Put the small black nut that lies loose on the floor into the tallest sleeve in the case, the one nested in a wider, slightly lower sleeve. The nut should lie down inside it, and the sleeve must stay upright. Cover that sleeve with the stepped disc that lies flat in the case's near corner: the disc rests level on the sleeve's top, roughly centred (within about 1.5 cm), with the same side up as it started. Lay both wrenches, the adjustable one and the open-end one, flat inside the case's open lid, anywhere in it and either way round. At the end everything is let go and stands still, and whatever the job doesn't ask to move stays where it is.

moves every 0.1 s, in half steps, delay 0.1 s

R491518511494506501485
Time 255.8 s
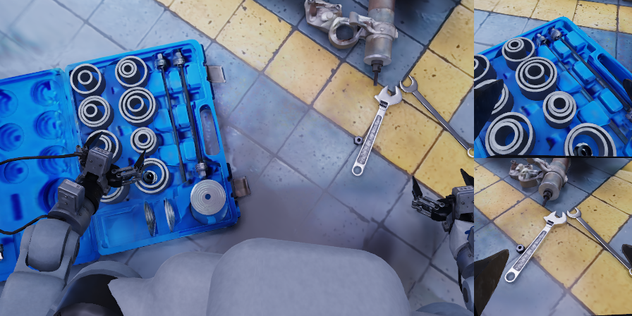C581 R598806291490558581599497515102e607716154 L433808308531557576593499463102e402723170

R482538522490514501485
R457568547483526506475
R441594565475534507483
R429600579473536509476
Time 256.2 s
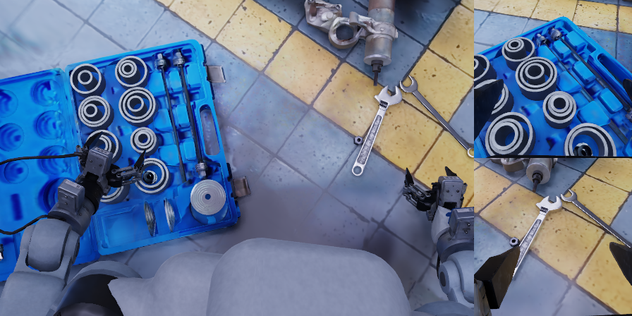C581 R595818296501568574600498500080e602729159 L433808308531557576593499463102e402723170

R431602583473538509483
R433602582473538509479
R435604580473538507487e402604641
R451580560480528504492e445562615
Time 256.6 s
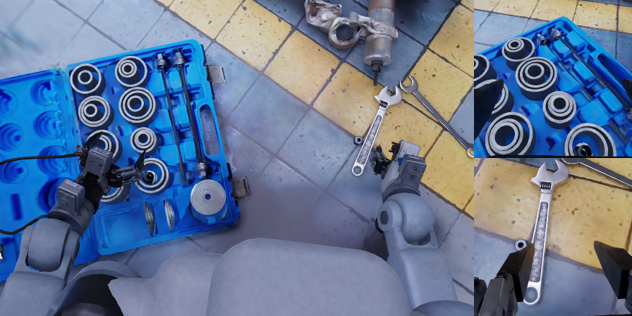C581 R582840310516582555596501471055e582756179 L433808308531557576593499463102e402723170

R467554542486516504500
R488528520492508501500
R495510509
hold
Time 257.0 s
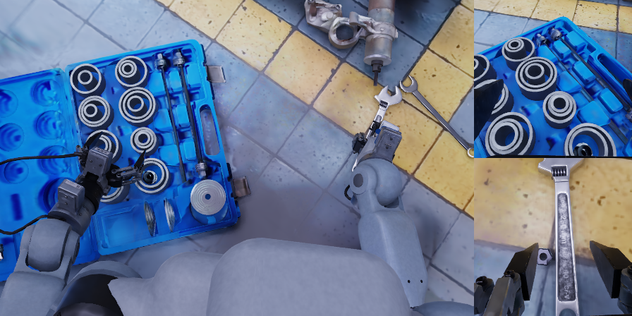C581 R576850317519587546592500461050e573764194 L433808308531557576593499463102e402723170

Re510498503
Re510498503
hold
hold
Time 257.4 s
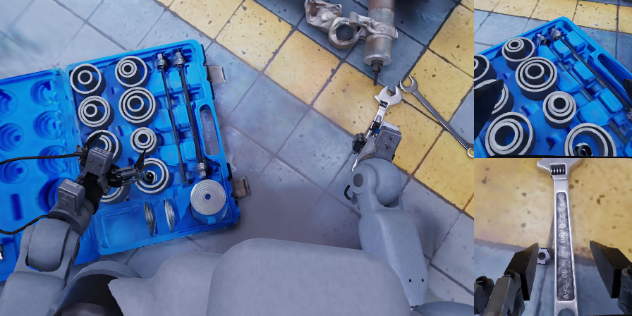C581 R576850317520587546592500461050e574764195 L433808308531557576593499463102e402723170

hold
hold
hold
hold
hold
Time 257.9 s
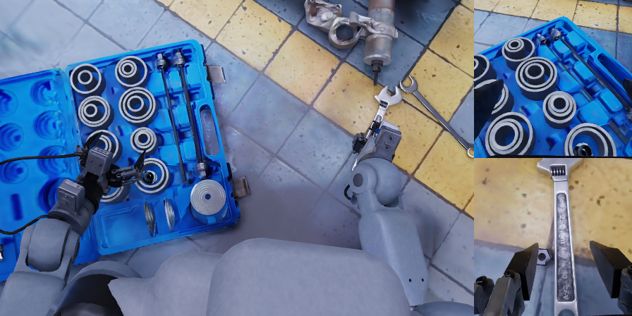C581 R576850317520587546592500461050e574764195 L433808308531557576593499463102e402723170

R505512507
R508524515
R513538521500502500500
R513548527e544498545
R511544521e554494544
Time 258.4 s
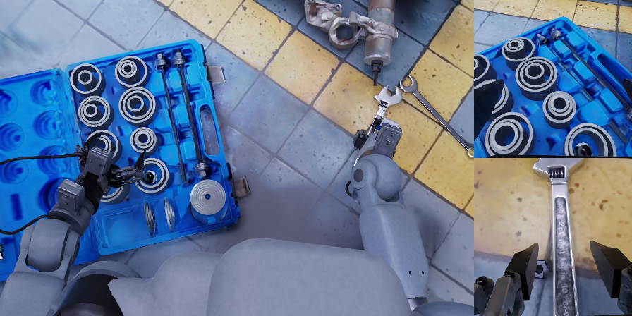C581 R578854320520587546592500460050e575765198 L433808308531557576593499463102e402723170

R512532515
R503522508
R501514506
R500506504500500502460e522494512
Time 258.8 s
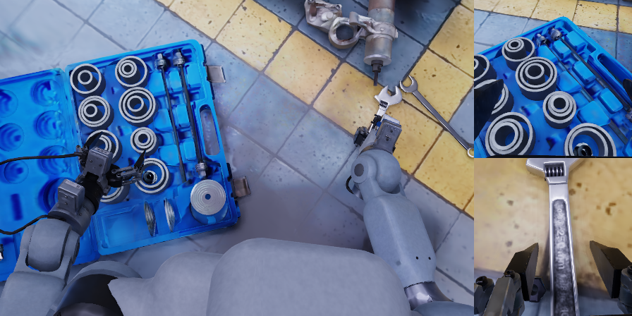C581 R580861323520587546592499460050e582764205 L433808308531557576593499463102e402723170

R498502502500500502460e523494507
R502500500500498498460
R498500498500500500479
R496500498500500500478
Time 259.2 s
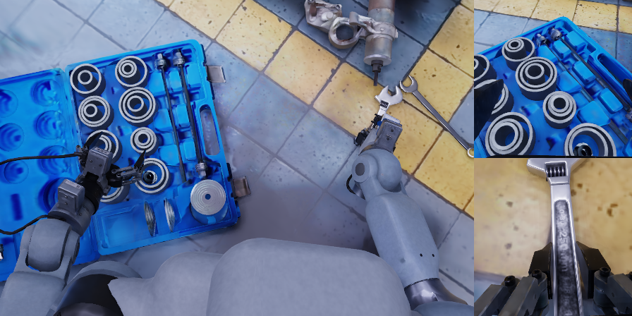C581 R580862324520587546592500460022e584764206 L433808308531557576593499463102e402723170

R496500500500500500478
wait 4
R498480500 L518502498498510502489
R500462500 L536504494497522506489
R492422503502492500490 L571506490491542513481
R490394503504486500490e560474483 L599506486488556516487
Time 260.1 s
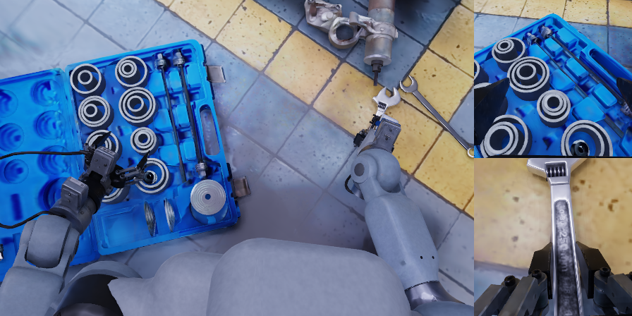C581 R578858322519588544592500461023e586763205 L438809307537560571588501453091e397722175

R462400499504468500490e593458489 L611500489490564517481
R437420493504448500490 L613504487490566517486
R416442486502436502490 L613504487488566518481
R415448482504434500490 L613504489488566518487
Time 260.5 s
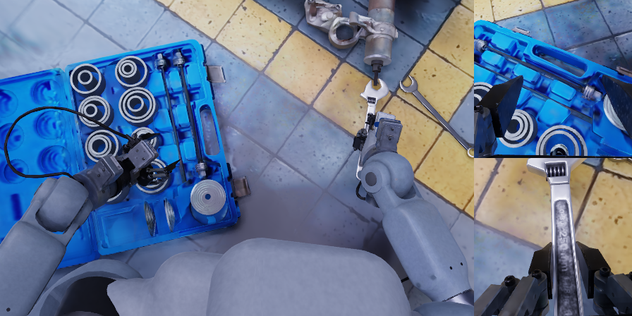C581 R569842320506587548599500487023e602755203 L460811303555572543558504419069e383722196

R419452479502434500490e600430549 L612502491490564517484
R415452482502434500490e595426567 L608504491490562517490
R418456486504434498490 L580502497493546513494
R416464484504434500490 L557498503497532506500
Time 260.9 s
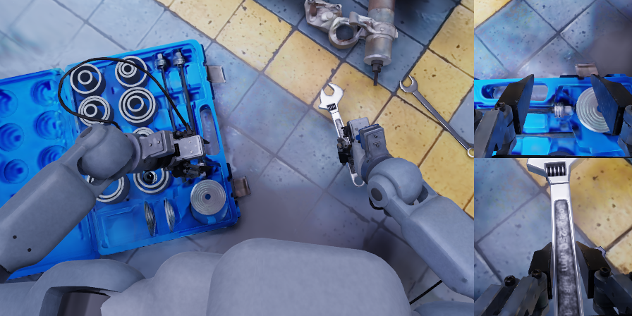C581 R553834314483587546594500535023e619742212 L481812300557581510516501401052e379729224

R415474480502434502490e540450580 L526502501498516504500
R421480481502434500490e531454589 L509500505
R422482485502434498490
R422484485502436500490
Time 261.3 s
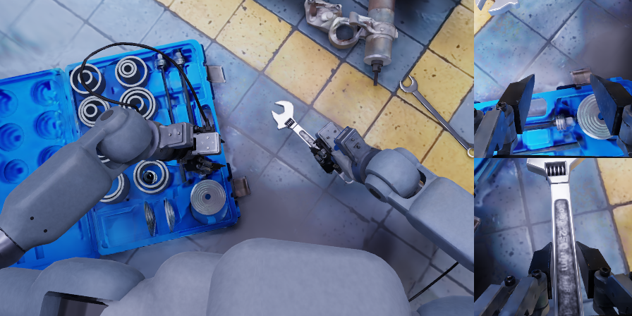C581 R537830309465587534571501571023e626734225 L486812300556583504506500400051e382733233

R420482485502436502490
R422484485502436500490
R422484489504438500490e472480604
R422484489502438502490e464480603
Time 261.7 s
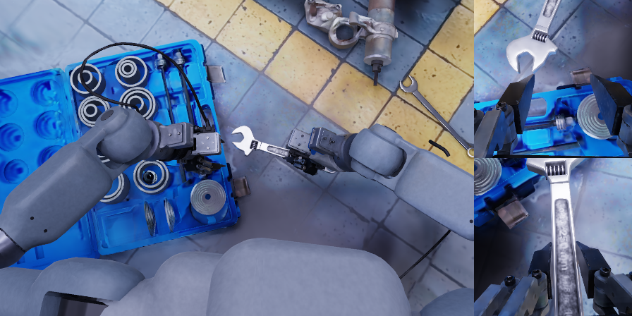C581 R520828303453587514530501595023e624731242 L486812300556583504506500400051e382733233

R447488492502452500490
R466492500502470500490
R484496502502486500490
R495496507
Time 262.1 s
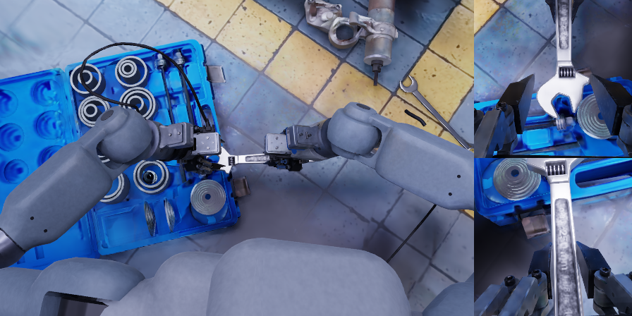C581 R508826300450587497495501600023e618728258 L486812300556583504506500400051e382733233

R499494506
R499494506
R499494506
R498494504
R498496504
R496496502
R498496502
hold
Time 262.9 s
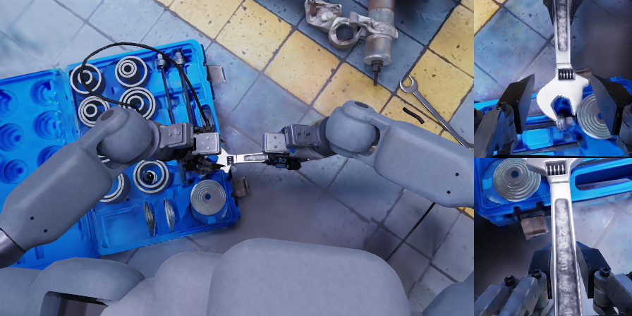C581 R507826300450587497494500600023e617728259 L486812300556583504506500400051e382733233

hold
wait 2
L508512499
L516524500
L532544498
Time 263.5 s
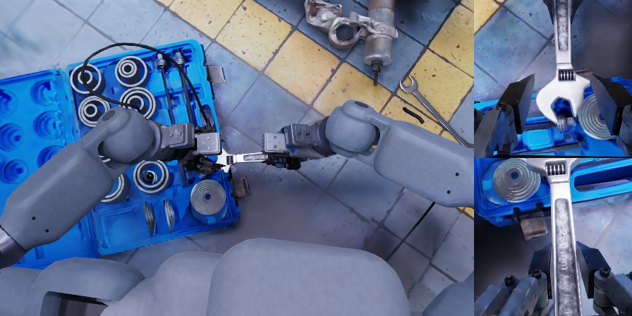C581 R507826301450587497494500600023e617728259 L487813300555583504506501400051e383734233

L542556499
L540552495
L530542498
L516526500
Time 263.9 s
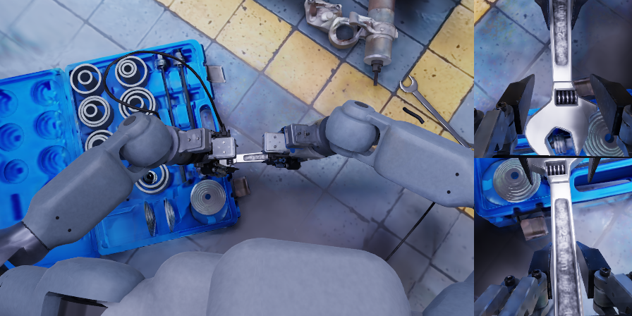C581 R507826301450587497494500600023e617728259 L494822300555583504506500400051e389741234

L512516501
L506506501500498498460
L504500500500498498460
L502500498500500500461
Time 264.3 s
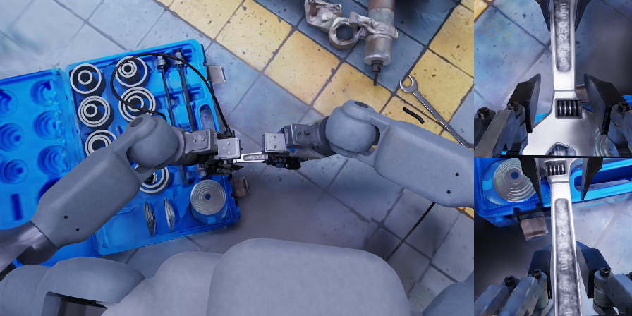C581 R507826301450587497494500600023e617728259 L496826300555583504507500400040e392744235

L500498502500500500479
L498500500500500500481
L500500500500500500481
L500500500500500500481
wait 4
R500500500500500500528
R500500500500500500528
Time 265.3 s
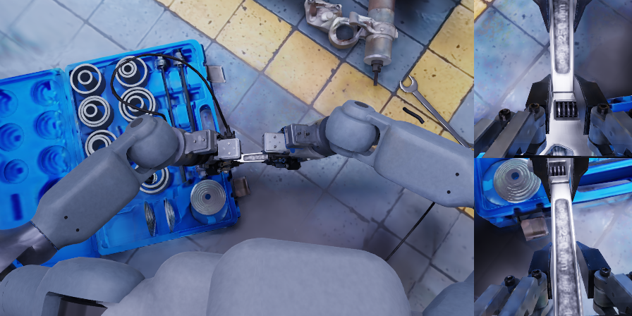C581 R507826300450586497494500600024e617728259 L496826300556583504507500400020e392744234

R510484501500500500524
R522470499500500498508 L504496502
R555460508500506498500 L484496500500490498490
R580460511500512500500 L463496496500480498490
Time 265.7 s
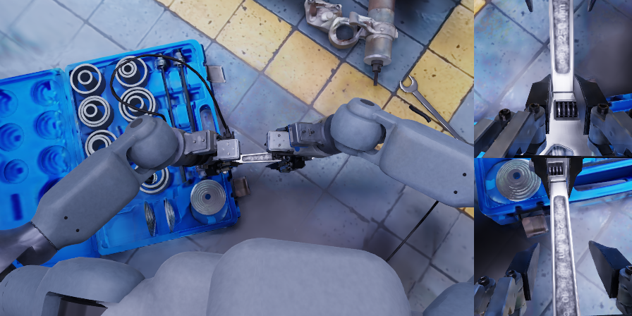C581 R509822301450587497494500600049e619726258 L496827299555583504507500400020e392744234

R613486519500522500500 L424500487500462500490
R625510521500526500500 L399498482500446500490
R637526520498530498500 L383500478498440502490
R639530520498530498500 L380498476498440500490
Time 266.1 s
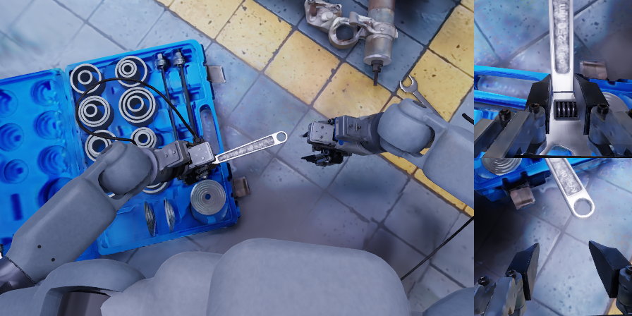C581 R533818305450586505510500600049e631717245 L479827299552583522538500408020e386736215

R640530522500530498500 L380498476500440500490
R642530522500532498500 L380498476500440500490
R641530520498532498500 L380498476500438500490
R643532519498530498500 L377498480500438500490
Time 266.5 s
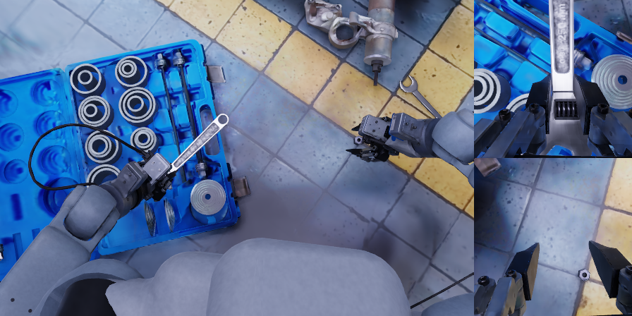C581 R560823310452586516531500595049e637711233 L454827294537583541574500433020e389727190

R643532521498530498500e509496459 L379498480500438500490e556474409
R647532521498532498500e506500463 L377496482500438502490e559482422
R641536520498532498500 L379496482500440502490
R643542517498530498500 L379496484500438500490
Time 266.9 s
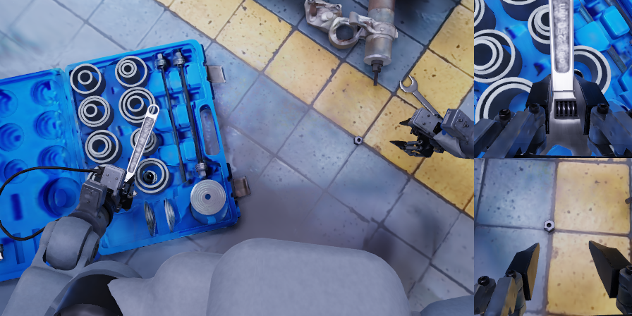C581 R584827315455586524548500588049e639709227 L432827291518583552595500468020e399723173

R635558516500528498500 L379496484502440500490
R633574514498528498500 L379498484502440502490e555514473
R624584511498528498500 L408500487500454502490e523506491
R624584511498526496500 L437498493500472502490
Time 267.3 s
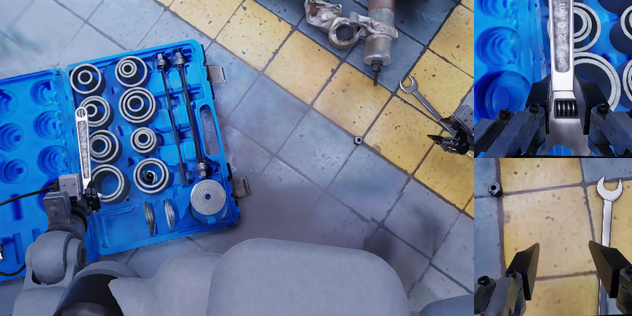C581 R612839321461586534566500575049e637714228 L406827287492583555599499515020e414725163

R597566503496520496500e470554520 L472498499500486500490
R573546501498516498500e475542513 L488498501e475488507
R538522500500510500500 Le469484508
R517512494
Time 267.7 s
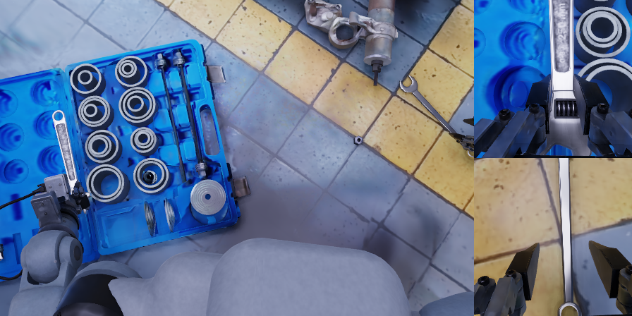C581 R627849323466586538574500567049e633722232 L400827286487583554597499526020e414726163

R503506494
R503504494
R501504494
R501504494
R502504496
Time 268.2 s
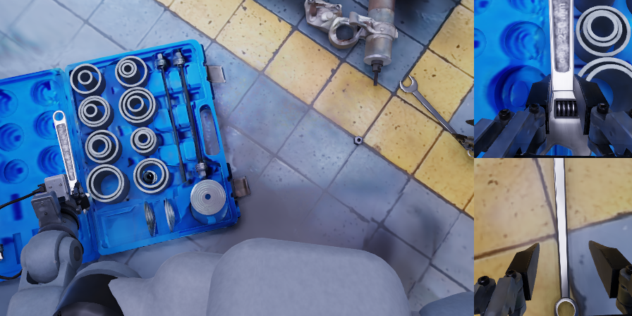C581 R629850323467586538575500566049e632723232 L400827286487583554597500525020e412725164

hold
hold
hold
hold
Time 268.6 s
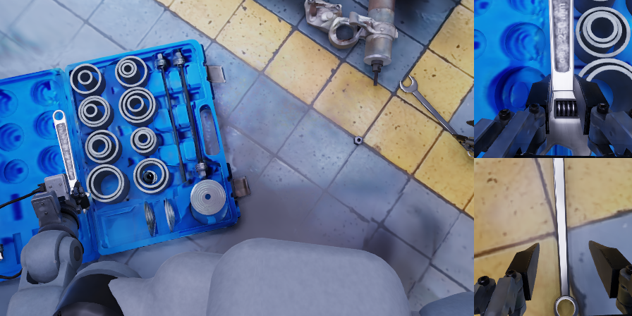C581 R630850323467587538575500566049e632723232 L400827286487583554597500525020e412724164

L478504501
L456506503500502500490
L408514505e443478525
L376520505500502502490e430474537
L356524505
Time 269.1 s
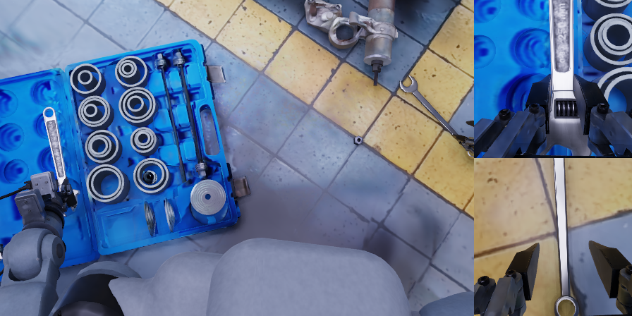C581 R630850323467587538575500566049e632723232 L390828288489583555597498523020e405722167

L353528501496500504490
L367546502
L382562504
L417586498498500500490e475532557
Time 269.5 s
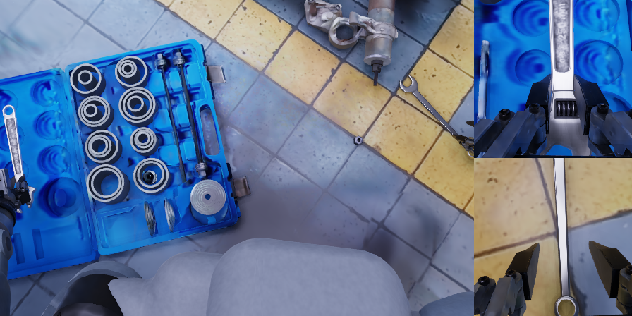C581 R630850323467587538575500566049e632723232 L367833290489582555598500521020e395721175

L445598492e486542556
L473582491
L487560491
L494534497
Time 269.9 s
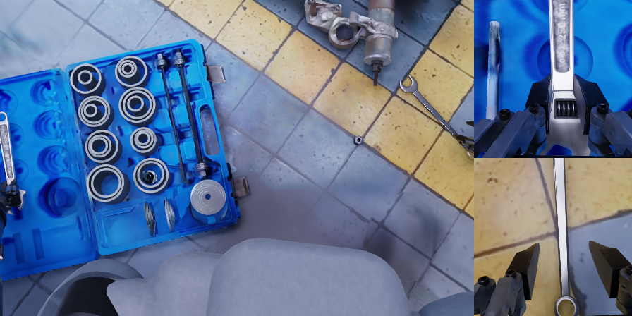C581 R630850323467587538575500566049e632723232 L356850290489583555598500520020e392728185

L496522496
L496512496500498500523
L498504498500498500523
L498502496498500500520
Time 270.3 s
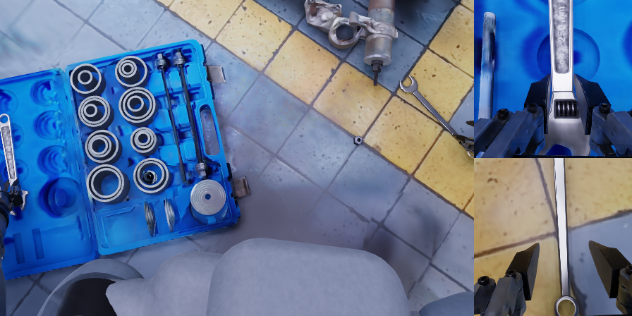C581 R630850323467587538575500566049e632723232 L356854291489583555598500521029e393731187

L499504494498500500506
L499504494
L499504494
L499504494
L500504496
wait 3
L500480498
L500460500
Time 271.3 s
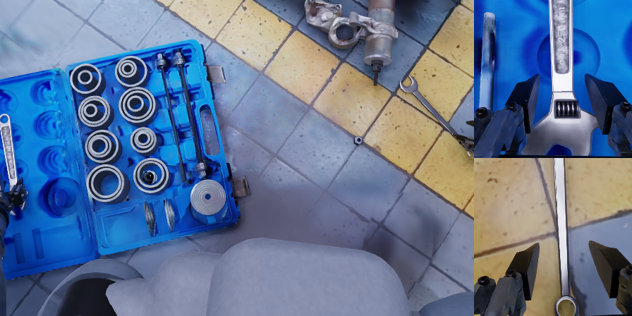C581 R630850323467587538575500566049e632723232 L356854291489583555598500521041e393731187

L521422508502504500500
L542394511502508500500
L583402518502516500500
L611422523500520500500
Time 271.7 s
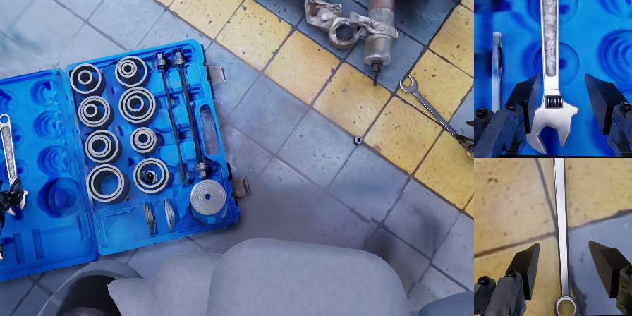C581 R630850323467587538575500566049e632723232 L361839290490583554598500518041e392722180

L638456522500524500500
L648478523502526500500
L659494517500526496500
L657496518500526496500
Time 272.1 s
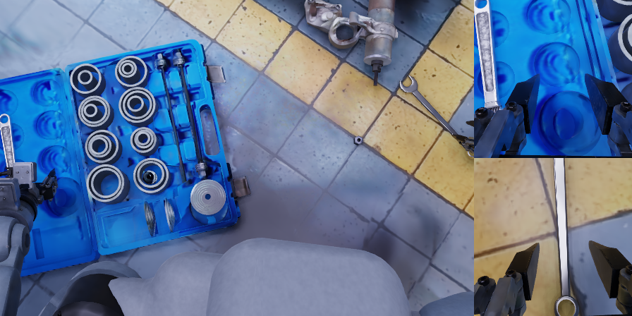C581 R630850323467587538575500566049e632723232 L386832294498584555600501502041e391718177

L658494522500526498500
L658496522500526498500e484518534
L658494524500528498500e481522545
L657496520500528498500
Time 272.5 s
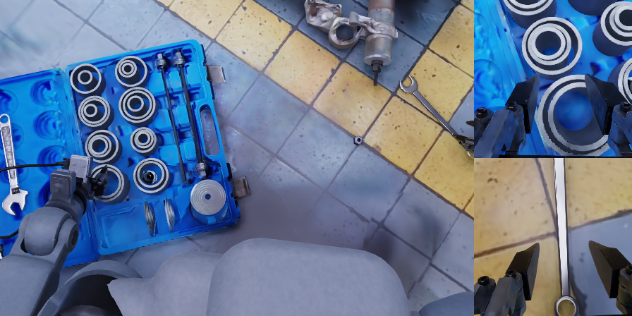C581 R630850323467587538575500566049e632723232 L416832297507584553599501484041e391722182

L657494520500526498500
L657494520500526498500e497550561
L658494522500526498505e500554570
L655496520500528498505
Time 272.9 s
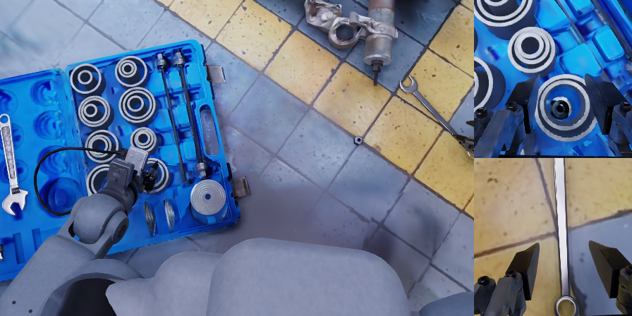C581 R630850323467587538575500566049e632723232 L446832301516585550594502467042e391731192

L655494520500528498500
L655494518500526498500
L653494520500524498500e505548630
L651498518500526498500e496532670
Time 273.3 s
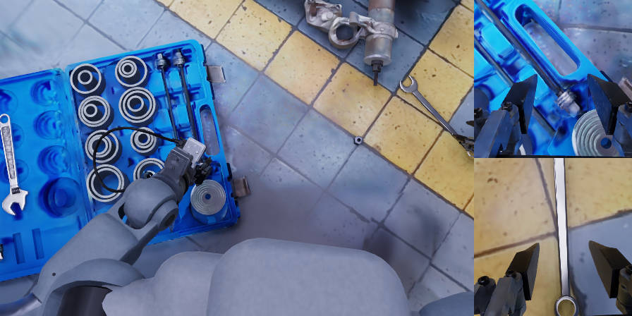C581 R630850323467587538575500566049e632723232 L476831304525585545587501451046e396744208

L647500517500530500500
L647500519500528500500
L647498519500526502500e558518668
L645500519500528502500e572508665
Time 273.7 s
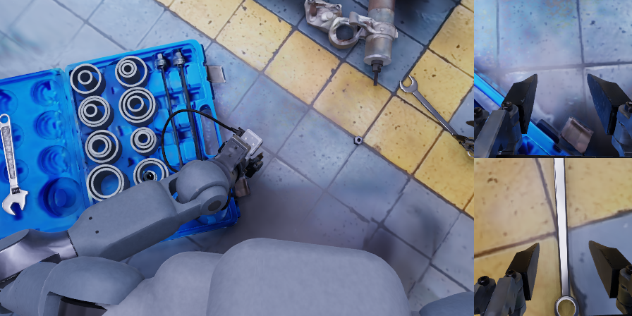C581 R630850323467587538575500566049e632723232 L506831308533586539577499436046e401750239

L642506523502528502500
L634518524502524502500
L627544517500524502500e606502596
L617566518498522504500e611496586
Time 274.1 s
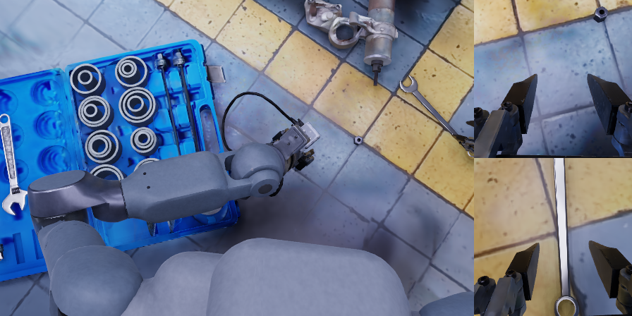C581 R630850323467587538575500566049e632723232 L533832311540586533565499424046e416753263

L607580520501520506500
L605582520500518504500
L574566515500514504500
L544548517500508504500e569480538
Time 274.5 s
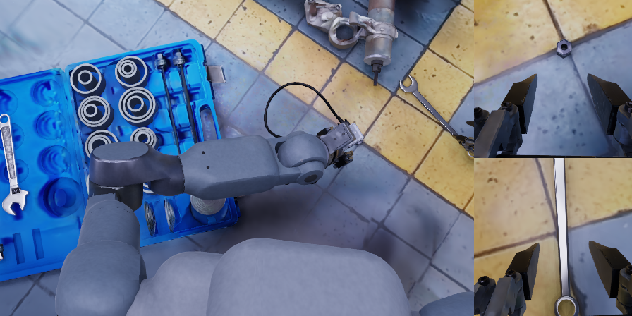C581 R630850323467587538575500566049e632723232 L559845312544586526552499415046e440753277

L516528512e534482528
L499510510
L494504503
hold
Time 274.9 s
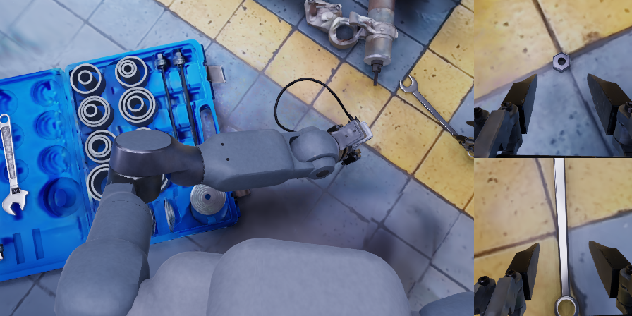C581 R630850323467587538575500566049e632723232 L565851315544587524549500413046e450750281

hold
L504514502500498500500
L511524505500494500500
L519536506500494500500
L521544508500494500500e548498500
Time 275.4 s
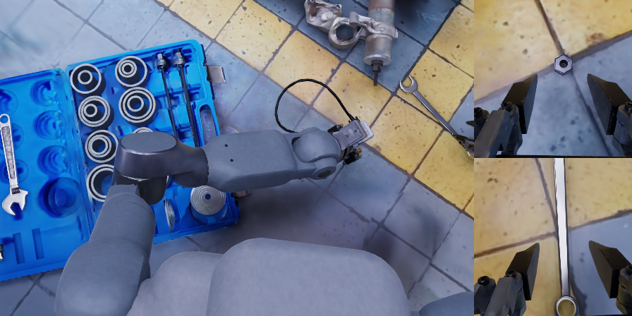C581 R630850323467587538575500566049e632723232 L566854316543586526551500414046e452751281

L513540511e543494505
L506532513
L503520512
L503512506
